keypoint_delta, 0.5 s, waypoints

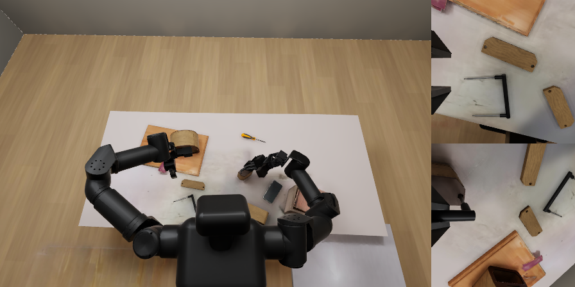R 161 1219 387, -71 71 4, -47 -51 72, 14. L -248 1153 329, 7 94 -34, 21 -35 -91, 34. Camera 1375, -2 92 40, 100 2 0

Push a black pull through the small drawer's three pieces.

R500514499494493510507508491 L500500500499502504501498496
